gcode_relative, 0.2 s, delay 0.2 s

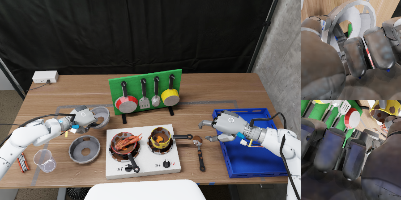R 423 -245 219, 33 44 -83, -70 -48 -53, 35, tips -64 -141 233, -61 -186 234, -30 -144 134, -9 -147 130, 10 -154 122. L 543 266 111, 37 15 -92, 79 -57 22, 3, tips -54 162 218, -55 174 221, -30 153 127, -9 155 124, 10 161 115. Camera -88 3 1013, 66 -3 -75, -4 -100 0

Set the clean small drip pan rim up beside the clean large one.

T1 G91 G1 X-5.1 Y-9.2 Z-15.8 A-6.3 B-1.0 C3.7 S33.8
T2 G91 G1 X9.9 Y18.0 Z-23.1 A3.7 B0.1 C0.2 S0.0
